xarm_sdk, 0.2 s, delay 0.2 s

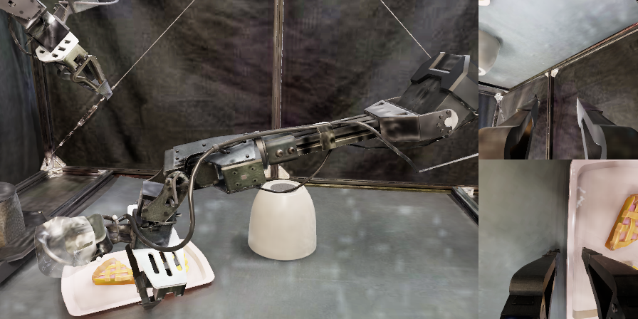R -79 160 19, 16 32 -93, 80 51 31, 22. L 162 311 270, 50 -49 -71, 71 71 0, 39. Camera -573 -47 392, 94 13 -31, 14 -99 0
right.set_servo_cartesian([-79.3, 160.0, 18.7, 161.3, -10.2, 125.7])
right.set_gripper_position(301)
left.set_servo_cartesian([162.2, 311.2, 270.0, 179.9, 44.5, 135.1])
left.set_gripper_position(530)

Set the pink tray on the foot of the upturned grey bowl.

right.set_servo_cartesian([-79.0, 157.6, 11.7, 161.6, -9.9, 125.4])
right.set_gripper_position(0)
left.set_servo_cartesian([162.2, 311.2, 270.1, 179.9, 44.6, 135.1])
left.set_gripper_position(540)
